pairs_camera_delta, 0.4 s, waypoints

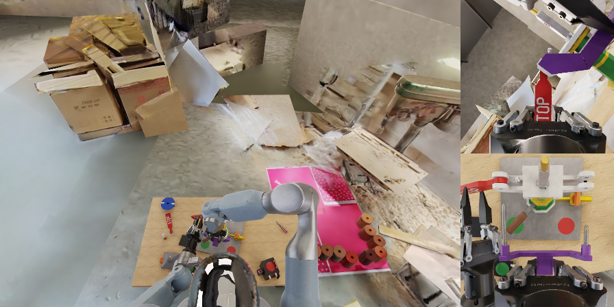R -69 427 1119, -3 68 73, 97 18 -13, 26. L -161 344 1220, 19 -72 67, 53 65 54, 27. Camera 1676, 2 -68 -74

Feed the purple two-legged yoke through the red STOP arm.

R: position x=-2 y=-9 z=+8 rotation rx=+0.5 ry=-0.2 rz=-0.4 grip=-18 | L: position x=+0 y=+0 z=+0 rotation rx=+0.0 ry=+0.1 rz=+0.0 grip=-18
